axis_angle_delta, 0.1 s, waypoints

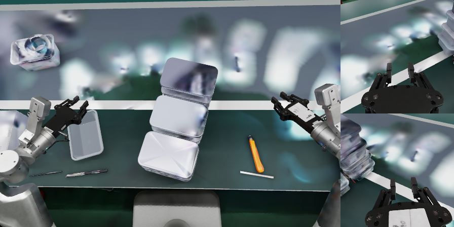R 464 -310 214, 80 46 -39, 50 -87 0, 27. L 454 315 195, 85 -41 -32, -44 -90 -4, 29. Camera 172 -8 849, 36 4 -93, 3 -100 -4

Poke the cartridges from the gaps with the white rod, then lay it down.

right position: 0.3 -0.4 -0.1; rotation: -0.42 0.43 0.80 13.2; gripper: 2.6
left position: -0.9 -2.0 -2.0; rotation: 0.29 0.18 -0.94 8.5; gripper: 2.8
